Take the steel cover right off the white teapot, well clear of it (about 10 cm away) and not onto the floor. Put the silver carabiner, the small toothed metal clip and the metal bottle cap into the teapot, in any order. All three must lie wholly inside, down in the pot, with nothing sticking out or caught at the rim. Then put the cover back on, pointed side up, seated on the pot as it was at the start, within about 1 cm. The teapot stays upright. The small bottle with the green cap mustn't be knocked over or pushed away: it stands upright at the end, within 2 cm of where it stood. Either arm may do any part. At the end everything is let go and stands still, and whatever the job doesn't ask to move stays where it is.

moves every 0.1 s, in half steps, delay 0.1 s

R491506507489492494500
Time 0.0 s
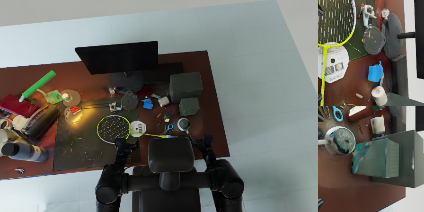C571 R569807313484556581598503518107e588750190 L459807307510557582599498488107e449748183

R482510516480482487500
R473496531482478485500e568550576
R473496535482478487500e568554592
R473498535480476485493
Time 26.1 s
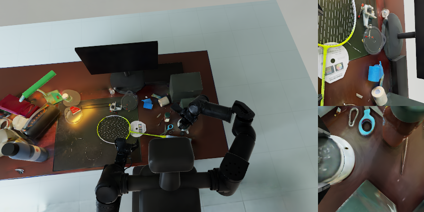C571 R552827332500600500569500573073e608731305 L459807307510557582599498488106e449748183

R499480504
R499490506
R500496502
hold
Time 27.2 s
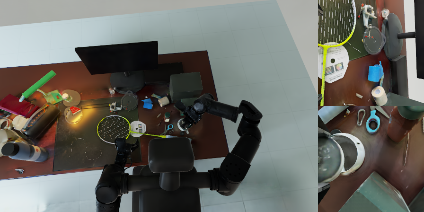C571 R558820332500600501572500570073e615727302 L459807307510557582599498488106e449748183

R570502494500516500500
R572502494500516500500
R572502494498516500500
R571502496498516500500
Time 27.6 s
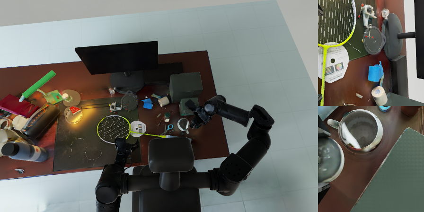C571 R572820331500600500579500561073e624724295 L459807307510557582599498488106e449748183

R573502496500516500500
R571502496500516500500
R566518493500518500500
R563534495500520498500
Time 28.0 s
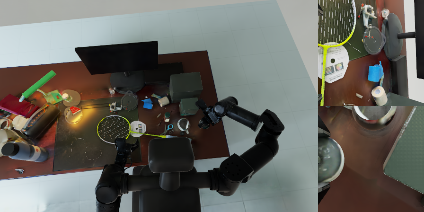C571 R586820331499600500585500552073e631722289 L459807307510557582599498488106e449748183

R558538492498518498500
R535550493498514500500
R517556494500510500500e493532491
R508554489498506500500e489534494
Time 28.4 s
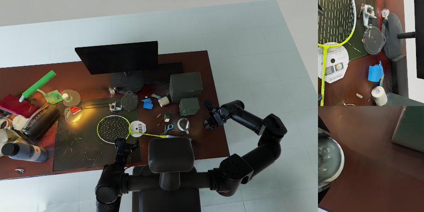C571 R595828331500600501591499542073e633723285 L459807307510557582599498488106e449748183

R501544490498506502500
R501526494
R500522498
R498524500
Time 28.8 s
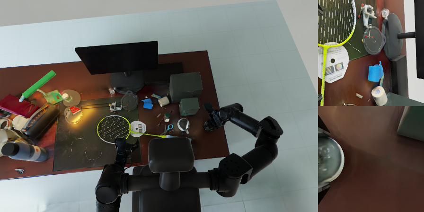C571 R596835330500600501592500539073e632727285 L459807307510557582599498488106e449748183

R499524496
R499520496
R501518496
R501514496
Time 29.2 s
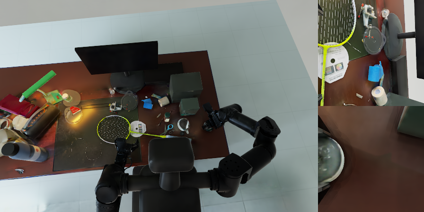C571 R596839330500600501592500539073e631729285 L459807307510557582599498488106e449748183

R501514496
R498514498
R499514496
R501510496
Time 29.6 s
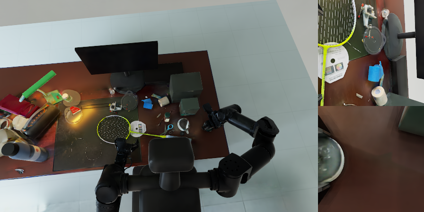C571 R596841330500600501592500539073e630730285 L459807307510557582599498488106e449748183

R501506496
R500504498
R500504498
R500504498
R500504498
R500504498
R500504498
R500504498
R500504498
R500504498
R500504498
R500504498
R500504498498500500516
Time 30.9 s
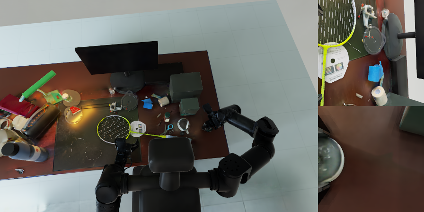C571 R596841330500600501592500539073e630730286 L459807307510557582599498488106e449748183

R500504498498500500516
R500504498500500500512
hold
hold
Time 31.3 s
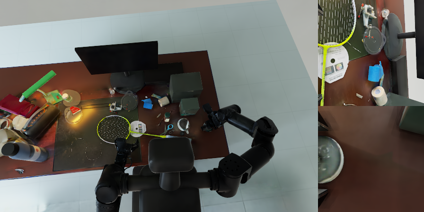C571 R596842330500600501592500539088e630730286 L459807307510557582599498488106e449748183

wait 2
R500472498
R500444500
R495412507
R488394510
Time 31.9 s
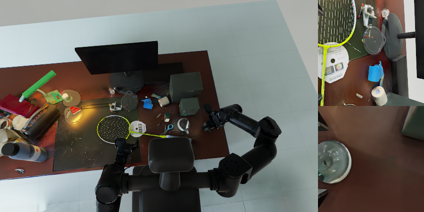C571 R596835328500600499592501539088e632728285 L459807307510557582599498488106e449748183

R463426507506500501489
R441464506506500501489
R426484492502498502492
R452492497e489518505
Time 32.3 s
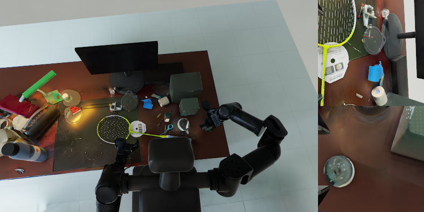C571 R588823328500600501592500539079e633724284 L459807307510557582599498488106e449748183

R452496495502500502494e487524504
R441500492502502500494
R421500487500498502495
R449500493
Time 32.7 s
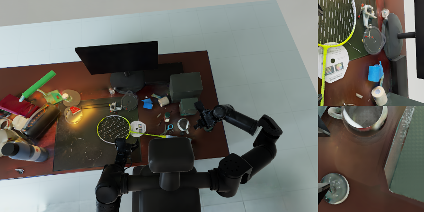C571 R577822327500600502592499538073e631728286 L459807307510557582599498488106e449748183

R450500493502498502493
R441500492502500500494
R421500487
R449502491
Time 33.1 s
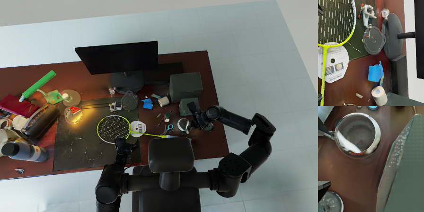C571 R565822326499600503592499539067e626732289 L459807307510557582599498488106e449748183

R449502491502500502494
R439500491502502500494
R421500485500498502495
R451500491e473526506
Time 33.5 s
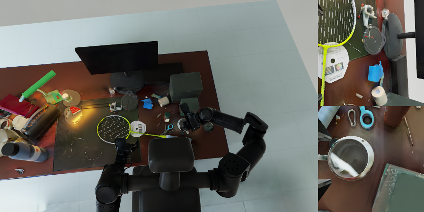C571 R554822324499600504592499538062e621736292 L459807307510557582599498488106e449748183

R451500491500500500494e471526504
R445500492500502500494
R437500489
R454502494
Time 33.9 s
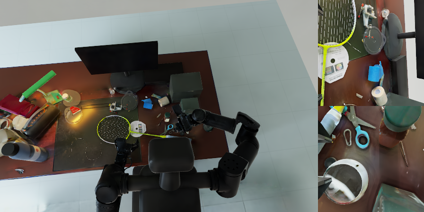C571 R541822322498600505592500539056e614741294 L459807307510557582599498488106e449748183

R472500496
R478500497
R478500499502500500500
R476500497
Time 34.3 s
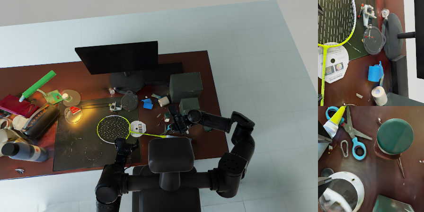C571 R537822322498600505592500539056e611743295 L459807307510557582599498488106e449748183

R482502497
R484500498e490492513
R488500498e492490513
R488498502
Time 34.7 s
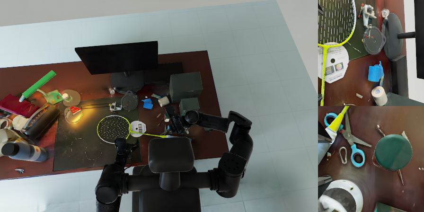C571 R533822321498600505592500539056e608743297 L459807307510557582599498488106e449748183

R484498500
R488498500
R496500501
hold
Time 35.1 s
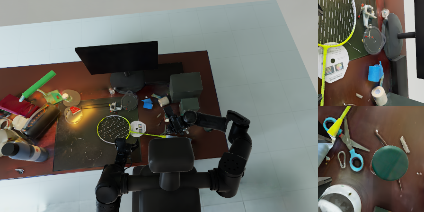C571 R531822320498600505592500540056e607743298 L459807307510557582599498488106e449748183

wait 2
R499518504
R497538506
R498552502
R498550498
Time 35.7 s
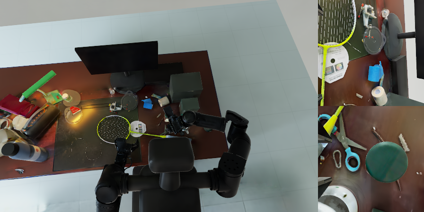C571 R530827322498600506592500539056e605744298 L459807307510557582599498488106e449748183

R500542498
R500528498
R500522498
R498522498
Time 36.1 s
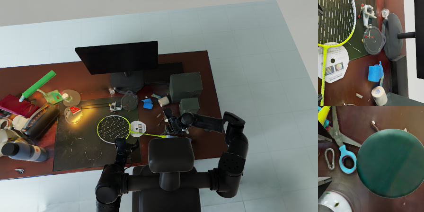C571 R530834322498600505592500539056e603746297 L459807307510557582599498488106e449748183

R498520498
R500516498
R500514500
R500514500
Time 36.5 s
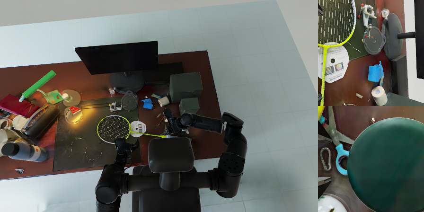C571 R530837322498600505592500539056e601747297 L459807307510557582599498488106e449748183

R498514498
R500508498500500500492
R500504498500500500492
R502504498500500500484
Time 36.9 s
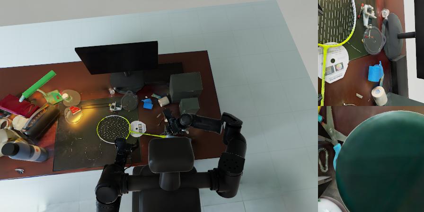C571 R530839322497600505592500539052e600748297 L459807307510557582599498488106e449748183

R504504499500500500484
R508506499500500498484
R512508502501502496484
R512508502501502496484
